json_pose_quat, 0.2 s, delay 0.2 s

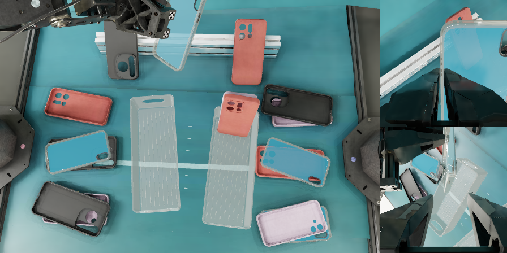R 188 -68 365, -2 68 -73, 48 -63 -61, 33. L 207 39 288, 48 -58 -66, -62 -76 21, 2. Camera -158 -31 790, 28 3 -96, 4 -100 -2
{"right": {"position": [0.188, -0.068, 0.365], "rotation": [0.358, -0.900, -0.237, -0.081], "gripper": 0.033}, "left": {"position": [0.207, 0.039, 0.288], "rotation": [0.226, 0.872, -0.265, 0.344], "gripper": 0.002}}

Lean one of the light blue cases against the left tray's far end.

{"right": {"position": [0.188, -0.068, 0.377], "rotation": [0.368, -0.894, -0.238, -0.091], "gripper": 0.034}, "left": {"position": [0.206, 0.026, 0.306], "rotation": [0.243, 0.863, -0.252, 0.364], "gripper": 0.000}}
